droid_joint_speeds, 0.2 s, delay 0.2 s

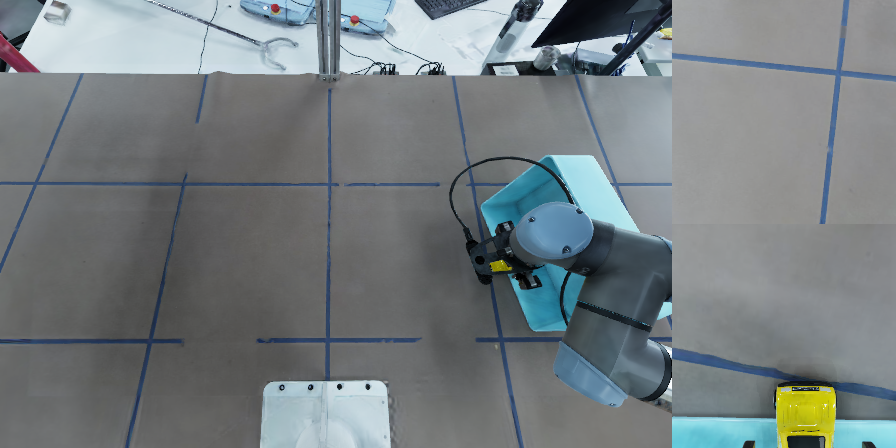R joints 31 -85 114 -97 98 -39, 376 -430 47, 8 -37 -93, 98 20 0, 72. L joints -94 -87 -94 -85 -134 1, 465 867 240, -1 4 -100, 7 -100 -4, 88. Camera 228 -18 691, 35 -1 -94, -1 -100 1

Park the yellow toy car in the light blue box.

[-0.04, 0.23, 0.16, -0.39, -0.02, 0.04, 0.18, 0.00, 0.00, 0.00, 0.00, 0.00, 0.00, 0.00]
